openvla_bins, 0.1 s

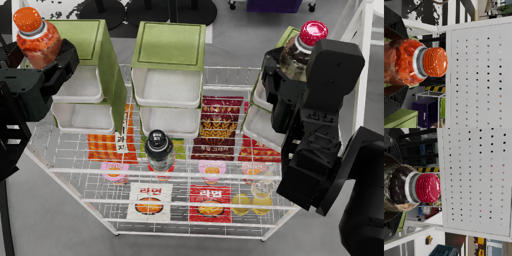R 182 -122 555, 21 -69 69, 98 19 -10, 60. L -249 -146 575, 0 -71 71, 100 0 0, 60. Camera 775, 0 -45 -89

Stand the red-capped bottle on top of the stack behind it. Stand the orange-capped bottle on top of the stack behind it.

137 119 132 128 127 130 122 128 117 133 128 128 128 121
